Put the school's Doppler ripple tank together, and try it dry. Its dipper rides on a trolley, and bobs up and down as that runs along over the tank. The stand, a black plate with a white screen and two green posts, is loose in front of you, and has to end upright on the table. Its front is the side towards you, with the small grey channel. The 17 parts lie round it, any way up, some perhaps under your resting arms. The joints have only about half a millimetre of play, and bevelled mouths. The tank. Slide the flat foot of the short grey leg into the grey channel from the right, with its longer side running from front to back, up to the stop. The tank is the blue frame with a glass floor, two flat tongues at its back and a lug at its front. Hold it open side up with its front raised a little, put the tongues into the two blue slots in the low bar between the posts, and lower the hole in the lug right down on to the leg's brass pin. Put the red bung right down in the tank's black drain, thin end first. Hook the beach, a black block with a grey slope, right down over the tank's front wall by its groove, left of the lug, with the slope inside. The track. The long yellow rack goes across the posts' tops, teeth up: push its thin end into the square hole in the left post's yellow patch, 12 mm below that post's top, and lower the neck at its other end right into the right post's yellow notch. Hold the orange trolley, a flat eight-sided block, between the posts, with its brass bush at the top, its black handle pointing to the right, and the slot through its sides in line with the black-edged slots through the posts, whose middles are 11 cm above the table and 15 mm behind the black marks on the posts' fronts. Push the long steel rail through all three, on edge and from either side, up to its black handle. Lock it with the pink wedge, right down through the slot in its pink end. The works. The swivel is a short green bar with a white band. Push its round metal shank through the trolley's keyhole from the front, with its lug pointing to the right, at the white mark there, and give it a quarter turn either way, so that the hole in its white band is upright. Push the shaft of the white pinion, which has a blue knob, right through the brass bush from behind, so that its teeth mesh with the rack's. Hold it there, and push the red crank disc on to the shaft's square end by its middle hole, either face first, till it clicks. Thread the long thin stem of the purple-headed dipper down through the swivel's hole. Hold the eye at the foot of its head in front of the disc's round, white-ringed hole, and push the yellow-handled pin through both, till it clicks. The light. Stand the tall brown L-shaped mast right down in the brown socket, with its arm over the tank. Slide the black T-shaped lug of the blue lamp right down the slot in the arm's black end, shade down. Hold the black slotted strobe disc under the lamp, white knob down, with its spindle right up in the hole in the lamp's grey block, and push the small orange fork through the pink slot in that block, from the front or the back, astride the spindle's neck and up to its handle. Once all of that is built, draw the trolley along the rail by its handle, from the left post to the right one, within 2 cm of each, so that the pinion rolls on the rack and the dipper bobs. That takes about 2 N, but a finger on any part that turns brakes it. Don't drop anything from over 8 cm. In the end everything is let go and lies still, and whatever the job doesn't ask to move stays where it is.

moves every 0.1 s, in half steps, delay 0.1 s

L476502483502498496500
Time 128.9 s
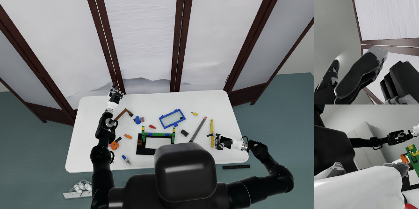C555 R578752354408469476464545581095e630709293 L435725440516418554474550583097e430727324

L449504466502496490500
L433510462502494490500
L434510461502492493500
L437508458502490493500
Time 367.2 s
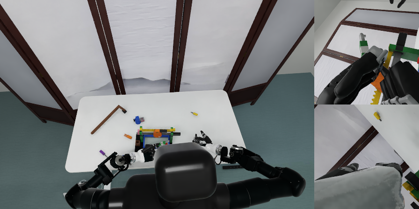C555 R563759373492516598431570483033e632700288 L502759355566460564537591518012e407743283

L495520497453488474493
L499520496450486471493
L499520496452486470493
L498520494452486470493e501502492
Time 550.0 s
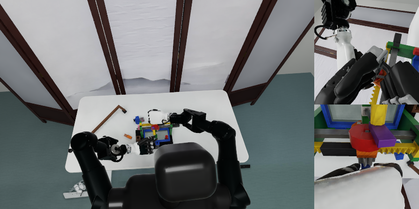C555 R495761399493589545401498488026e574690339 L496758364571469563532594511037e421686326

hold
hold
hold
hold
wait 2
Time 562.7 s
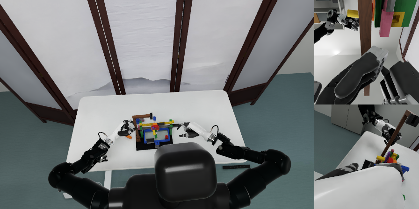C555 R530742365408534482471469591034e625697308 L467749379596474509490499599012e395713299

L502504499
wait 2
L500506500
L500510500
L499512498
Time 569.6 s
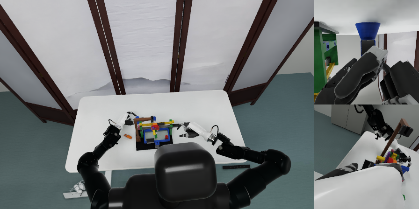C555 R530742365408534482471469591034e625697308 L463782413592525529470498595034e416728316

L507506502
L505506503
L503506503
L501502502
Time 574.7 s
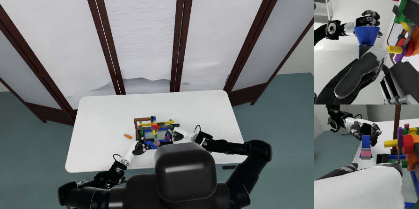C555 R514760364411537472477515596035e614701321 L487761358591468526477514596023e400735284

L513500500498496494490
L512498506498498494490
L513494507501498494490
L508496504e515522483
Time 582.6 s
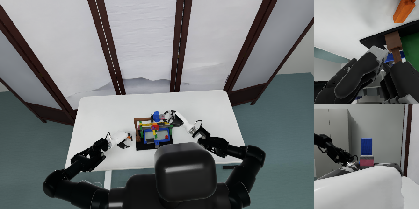C555 R508728382402480494493500600023e612715320 L456782366566573482536490593034e392714291

L490510539507508533500
L491504543507506533500
L493500545509506534500
L497496528507504518500
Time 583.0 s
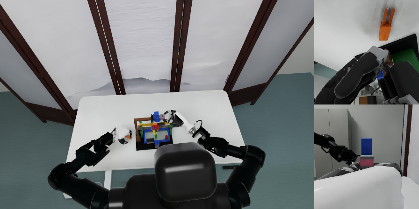C555 R508728382402480494493500600023e612715320 L453784374544588483543496590034e395714298

L502494524506502513500
L493500526505500519500
L499496527507500518500
L500498518504500512500
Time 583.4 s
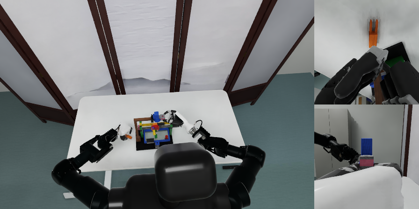C555 R508728382402480494493500600023e612715320 L452783380532594487544497590034e397713303

L503504510502500509500
L501510507501500507500
L502512506501500504500
L500512503
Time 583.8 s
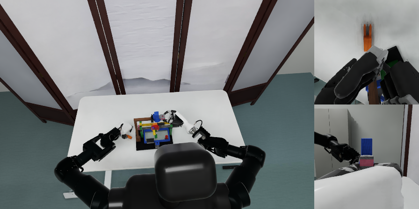C555 R508728382402480494493500600023e612715320 L452784383526596489544498590034e399714305

L502514499
L500516497
L500514497
L500508497
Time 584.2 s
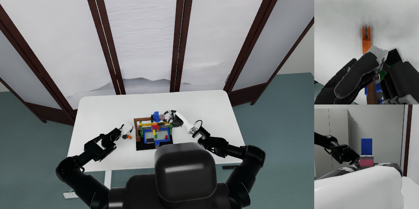C555 R508728382402480494493500600023e612715320 L452786383526596489544498590034e400715306

L500504497
hold
hold
hold
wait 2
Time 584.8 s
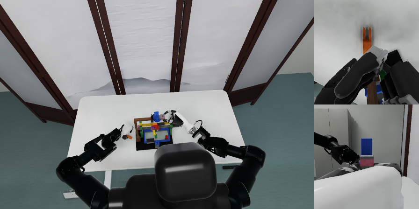C555 R508728381402480494493500600023e612715320 L452787383526596489544498590034e400715306

hold
R500502500
R500504500498498501490
R501506502497496503490
R501506502
R501508502497500503490
R497508500497500505490
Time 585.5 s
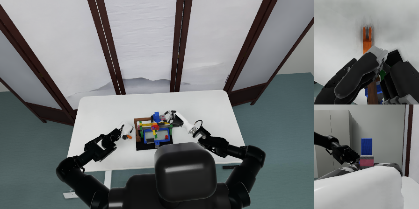C555 R509729382403479492492501600023e612715319 L452787383526596489544498590034e400715306

R497510500499498506490
R497508500499498506490
R498510501499500506490
R497508500498500507490
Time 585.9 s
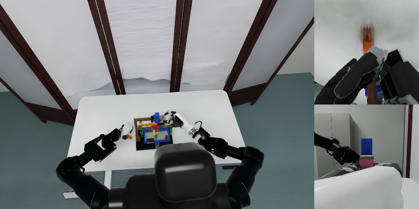C555 R509731382403476492491502600023e611718319 L452787383526596489544498590034e400715306

R497510500498500507490
R497508500499500506490
R497506500
R497502500
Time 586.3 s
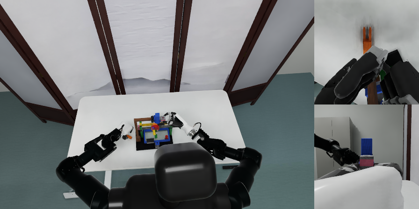C555 R509732381404472492491502600023e610720319 L452787383526596489544498590034e400715306

hold
hold
R498506501
R498512501
R500508500
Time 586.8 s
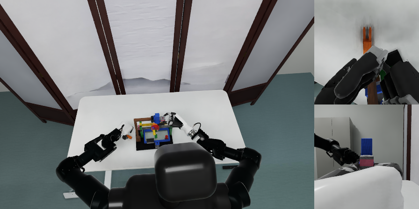C555 R508733382404472492491502600023e609721319 L452787383526596489544498590034e400715306

R499510498
R499512498
R499510498
R499510498500500503490e496516493
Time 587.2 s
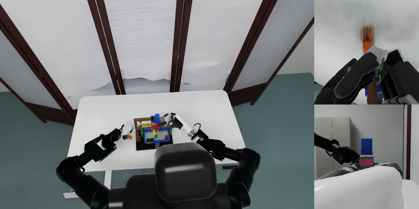C555 R508735382404472492491502600023e609722319 L452787383526596489544498590034e400715306

R499514498e495520491
R499514498
R499504498
hold
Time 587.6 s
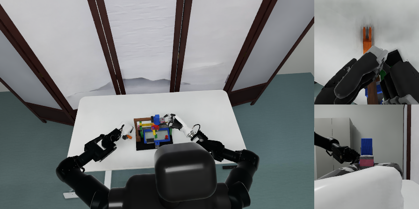C555 R508737382405471492491502600023e608724318 L452787383526596489544498590034e400715306

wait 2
R500500500500500500529
R500500500500500500529
R500500500500500500518
R500500500500500500505
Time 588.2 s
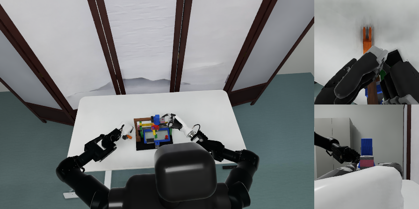C555 R508737382405471492491502600041e608724318 L452787383526596489544498590034e400715306

hold
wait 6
R511504501
R523508502
R528510506
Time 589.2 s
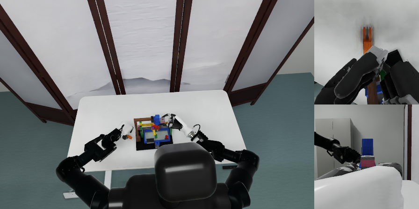C555 R509737381405470492491502600042e609724317 L452787383526596489544498590034e400715306

R525508505
R519506505
R517504505
R517504505e507512484
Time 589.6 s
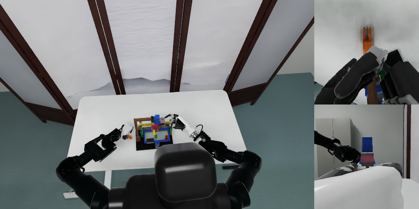C555 R513738382405470492491502600042e610724316 L452787383526596489544498590035e400715306

R518504503e506514482
R516516500
R511508501
R507502502
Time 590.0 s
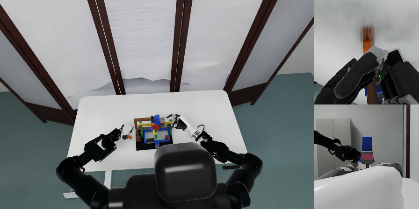C555 R515739382405470492491502600042e611726314 L452787383526596489544498590035e400715306

R504500502
R504500502
R504500502
hold
hold
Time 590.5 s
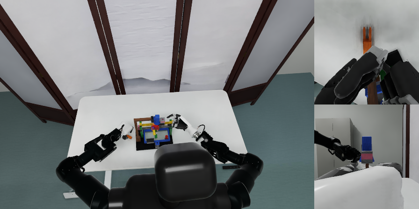C555 R516739382405470492491502600042e612725313 L452787383526596489544498590035e400716306

hold
R503492497494502505491 L503520500501502502493
R506486495486502509491 L506540498501502502493
R510480490477502513500 L508546494
R514474486471504518500 L507538496
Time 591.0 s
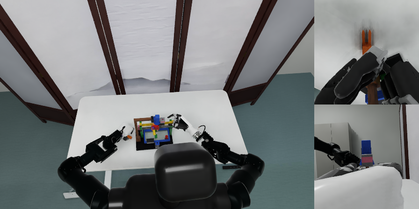C555 R517737382406465496492509599039e613725312 L453792383525596490545498589034e401718306

R515472483470504520500 L504526499
R516472485468502518500 L504518499
R516472485470502517500 L502508499
R517470483470502517500 L500504500
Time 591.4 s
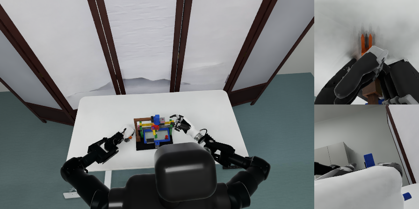C555 R520730379413452508492530595039e617723308 L454796382525596490545498589033e402720307

R518470480469502515500 L500504500
R518470480467504514500 L500504500
R518484480470504511500 L500504500
R516498482472502507500 L499504498
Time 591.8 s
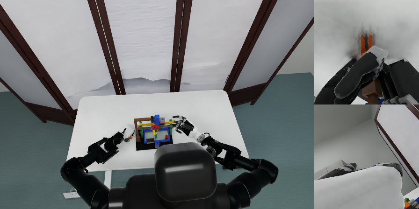C555 R524724376419445522490550586039e622719304 L454796382525596490545498589033e402720307

R510520490468502502500 L500504500
R502532493466500499500 L500504500
R495538497465500498500 L499504498
R493536501466502499500 L499504498
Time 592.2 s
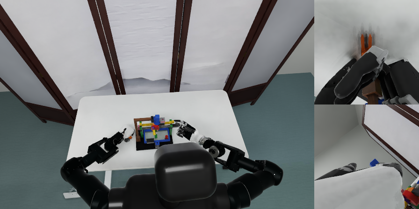C555 R526729375421451537490570571039e624717302 L454796382525596490545498589033e402720307

R488534502466502499500 L500504500
R483534501466500499500 L500504500
R481532505466502499500 L499504498
R479534506465504498500 L499504498
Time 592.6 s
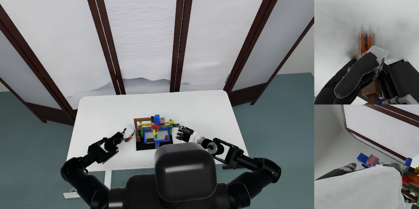C555 R524738376421464550492586550039e622717305 L454796382525596490545498589033e402720307

R477532506466504499500 L500504500
R475530507467504501500e476490540 L500504500
R474532509466506502500e475478546 L499504498
R476524515470508501500 L499504498
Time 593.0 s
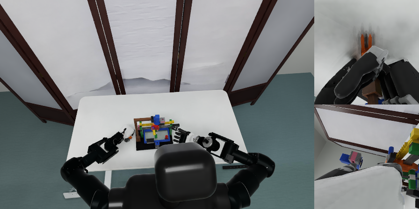C555 R521747377424480562494597524039e618716312 L454796382525596490545498589033e402720307

R473524511470508501500 L500504500
R475524513470510501500e468454549 L500504500
R475516517474512503500 L499504498
R475508517480510504500 L499504498
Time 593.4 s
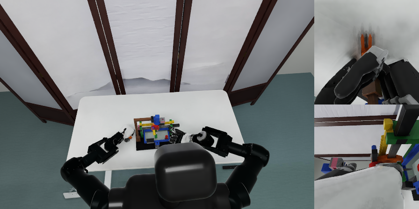C555 R517755379430496571494600499039e612710321 L454796382525596490545498589033e402720307

R478514508483506501500e473478527 L500504500
R482508510490504500500e478476523 L500504500
R483498514494504502500 L499504498
R485502510494502502500 L499504498
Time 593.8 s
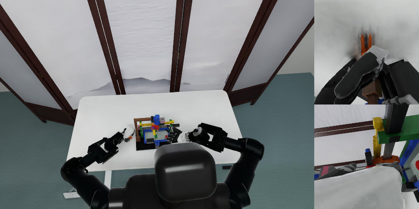C555 R514757381434504575492599488039e608707326 L454796382525596490545498589033e402720307

R487504503 L500504500
R488500502e486470514 L500504500
R488500504e484462518 L499504498
R487484516 L499504498
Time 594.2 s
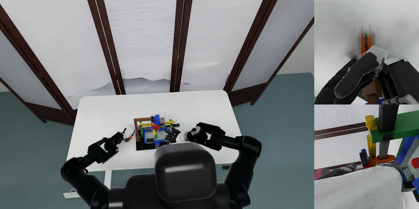C555 R513759382435506576491598485039e605705328 L454796382525596490545498589033e402720307

R488494510 L499504498
R490500500 L499504498
R495502497e492484506 L500504500
R497502497e494484505 L500504500
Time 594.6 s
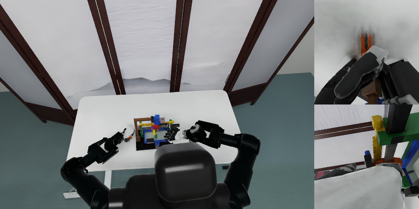C555 R511758384435505576491599486039e603702329 L454796382525596490545498589033e402720307

R494492502 L499504498
R497496500 L499504498
L499504498
L499504498
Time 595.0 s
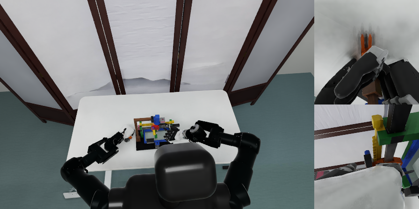C555 R511758384435504576491599486039e603701330 L454796382525596490545498589033e402720307

L500504500
L499504498
L499504498
L499504498
L499504498
L499504498
L499504498498500501470
L499504498498500501470
L500502500500498500491
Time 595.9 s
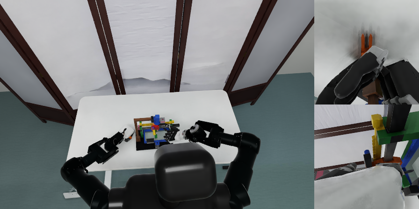C555 R511758384435505576491599486039e603700330 L454796382525596489545498589014e403720307

L500502500500498500491
L500502500500500500491
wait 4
R494500508500502500490
R487502513500502500490
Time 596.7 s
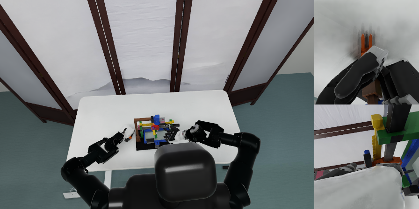C555 R511758384435505576491599486036e603700330 L454796382525596490545498589014e403720307

R489500514
R490498513e479470512
R492498512e477462513
R487484519
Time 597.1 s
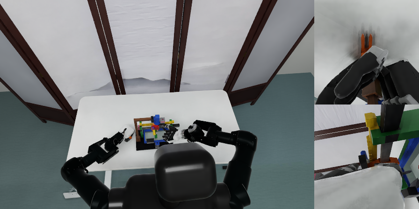C555 R509760386435506576491598485029e599699332 L454796382525596490545498589014e403721307

R489494514
R493500511
R495500509e484480508
R498500507e487480506
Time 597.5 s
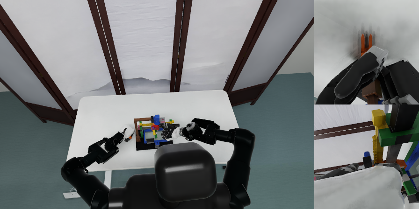C555 R507759388435505576491599486029e597696333 L454796382525596490545498589014e403721307

R494488508
R498496504
hold
R501498504
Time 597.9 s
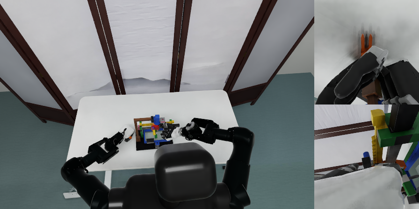C555 R507759389435505576491599486029e595694334 L454796382525596490545498589014e403721307

R503498503
hold
hold
R501500502500500500473
R501500502500500500473
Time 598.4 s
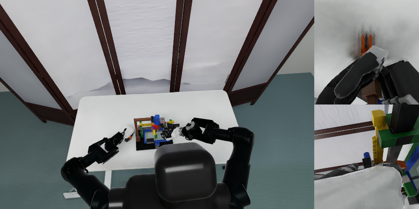C555 R507759389435505576491599486022e595694334 L454796382525596490545498589014e403721307

R498498501500500500490
R498498501500500500490
R500498500500500500490
hold
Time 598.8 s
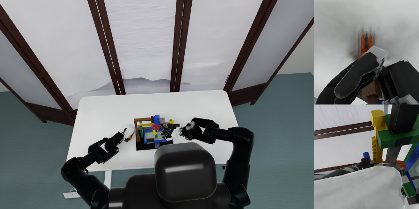C555 R507759389435505576492599486014e595694334 L454796382525596490545498589014e403721307

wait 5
R487498500
R473500499497500500490
R465500498
R465500498
R467500498e465482511
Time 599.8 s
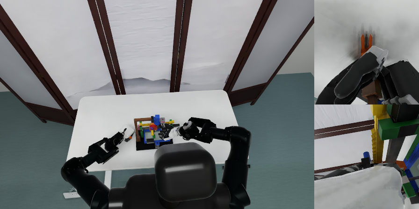C555 R502759389435507576492598484014e592694335 L454796382525596490545498589014e403721307

R472500497e466476509
R475496497499498498490
R486498499
R487498497
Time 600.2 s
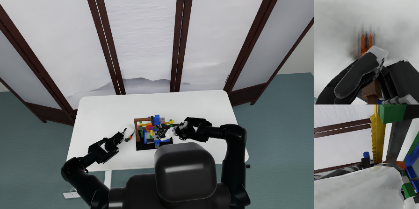C555 R498759388436508576492598483014e586691337 L454796382525596490545498589014e403721307

R486498499
R483500498e480486504
R482500500e477484503
R480496498
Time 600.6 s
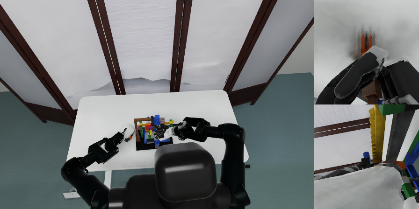C555 R496759388436508576492598483014e584690337 L454796382525596490545498589014e403721307

R487498497
R494498499
hold
hold
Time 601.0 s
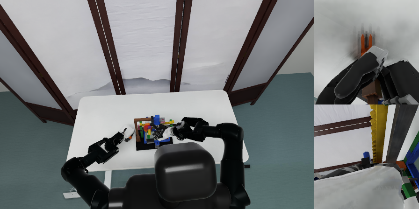C555 R494759388436508576492598483014e582690338 L454796382525596490545498589014e403721307

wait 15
R500500500500500500515
R500500500500500500515
R500500500500500500510
R502504499
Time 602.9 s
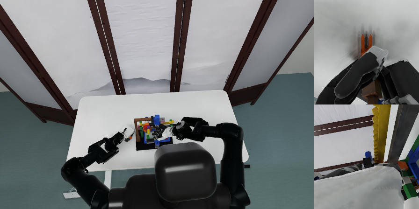C555 R494758388435507576491598484019e582689338 L454796382525596490545498589014e403721307

R503506497
R504506499
R503504500
R503504500
R503504500
R502504499
hold
R514500486 L497470500
R526496471 L493440498498502501491
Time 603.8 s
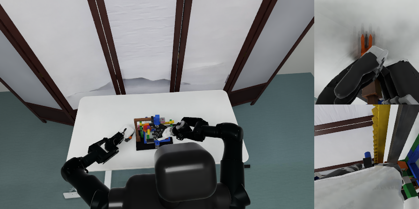C555 R494758387435507576492598483019e583689338 L454796382524596489545499589014e402720307

R527494476 L494436508
R538496471505496496500 L490456498500506503491
R551498458509490492500 L489470480495512507491
R551498461508490491500 L489474480498512507491
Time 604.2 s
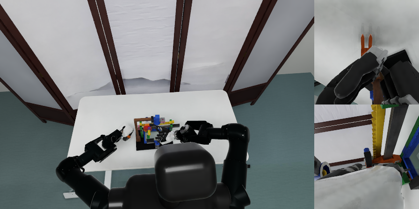C555 R500758380433507574494599485019e589687336 L452788379522596485548503588014e399715305

R548500471510486490500 L485480466494518508491
R547504472513480484500 L480486444488524510491
R536502481510486490500e517474486 L481486461492516509491
R532502482508486491500 L486488460491514508491
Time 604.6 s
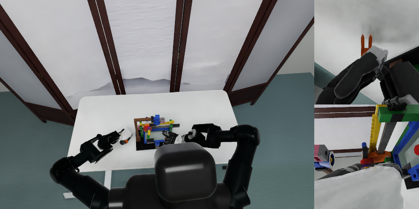C555 R509759374425508566504600493019e596683332 L449786370513596475559513580014e396709303

R532504476510482487500 L491490445487518506491
R534506478510484487500 L490490444488516504491
R532506479510484487500 L493492444488516504491
R532508476510484487500 L496492438487516503491
